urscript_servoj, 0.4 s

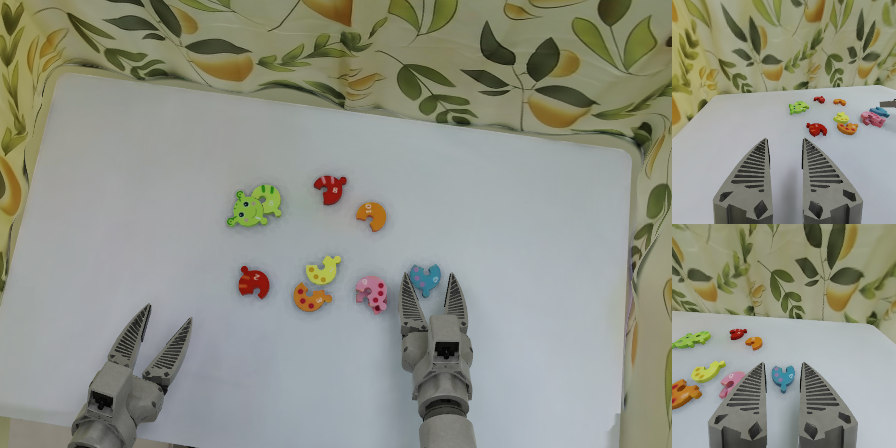R joints -101 -7 -4 -148 7 -59 -5, 480 -183 55, 84 9 -54, 10 -99 0, 63. L joints 132 14 -11 -155 -15 33 -4, 373 216 74, 85 -18 -49, -20 -98 0, 59. Camera 227 -64 1247, 27 3 -96, 11 -99 0
servoj([-1.7693, -0.1186, -0.0650, -2.5893, 0.1255, -1.0259, -0.0875]) # right
rq_move(120) # right
servoj([2.2964, 0.2527, -0.1985, -2.7139, -0.2637, 0.5797, -0.0617]) # left
rq_move(129) # left

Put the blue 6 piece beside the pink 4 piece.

servoj([-1.7478, -0.1201, -0.0786, -2.4775, 0.1148, -0.9362, -0.0857]) # right
rq_move(117) # right
rq_move(126) # left
